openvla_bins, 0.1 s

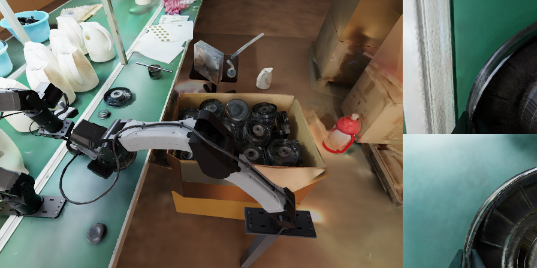R -324 113 688, -48 43 76, 36 -70 62, 4. L -520 16 809, 1 49 87, 99 10 -7, 2. Camera 672, 0 -65 -76

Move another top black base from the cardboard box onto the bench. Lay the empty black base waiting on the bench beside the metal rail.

128 130 130 128 130 128 0 128 129 129 128 128 128 0
